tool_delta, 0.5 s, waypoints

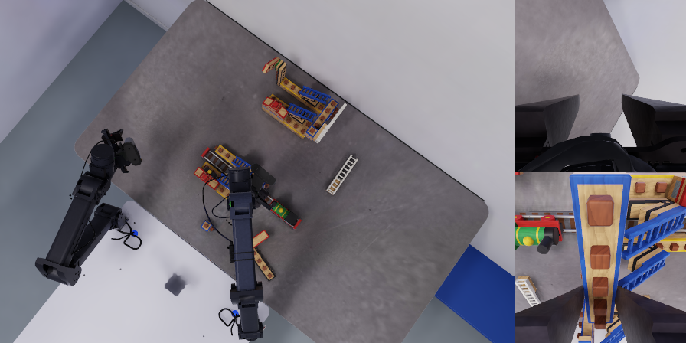R -20 1347 126, 20 94 28, -79 -1 61, 31. L -452 1344 291, 11 65 75, -15 -74 66, 45. Camera 1526, -1 99 13, 100 1 0

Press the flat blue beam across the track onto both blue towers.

R505495513503501502469 L500500500500500500501
